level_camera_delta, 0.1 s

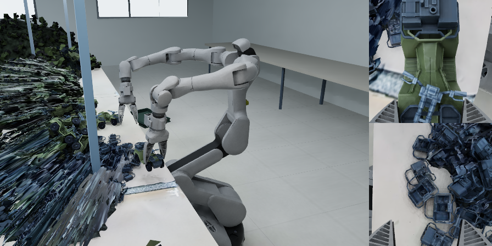R -335 669 1846, 9 90 -43, -98 -1 -21, 84. L -142 687 1393, -12 97 19, 83 -1 56, 82. Base. Camera 839, 0 34 94, 100 0 0

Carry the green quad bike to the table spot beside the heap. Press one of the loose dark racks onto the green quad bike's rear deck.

R500500500500500500502 L518506454500489500484 B500500500
